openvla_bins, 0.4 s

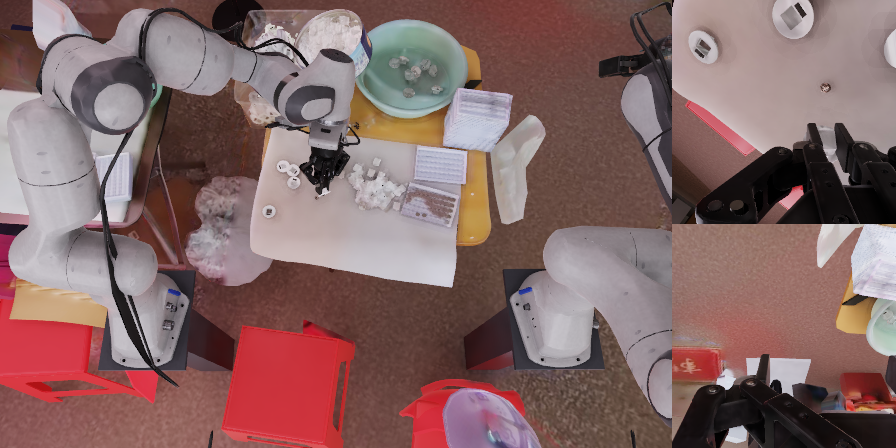R 548 -289 979, -1 -14 99, -100 3 0, 87. L -34 -90 1267, -10 72 68, 81 -33 48, 17. Camera 1217, -2 -36 -93

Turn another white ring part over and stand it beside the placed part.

128 128 128 128 128 128 254 133 146 122 102 178 130 0
